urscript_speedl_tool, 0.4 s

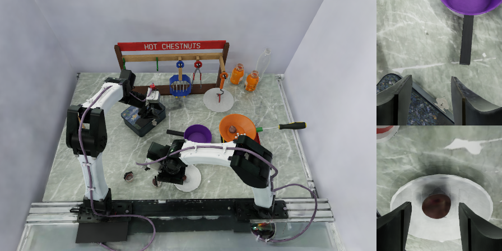R -10 916 311, -12 99 5, 12 -3 99, 47. L -103 823 566, 87 50 -2, -8 10 -99, 40. Camera 953, 3 85 52, 100 -3 0

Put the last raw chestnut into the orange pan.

speedl(in_tool([-0.015, -0.005, -0.024, 0.01, -0.08, 0.00]), a=5) # right
rq_move(210) # right
speedl(in_tool([0.000, 0.000, 0.000, 0.00, 0.00, 0.00]), a=5) # left
rq_move(140) # left
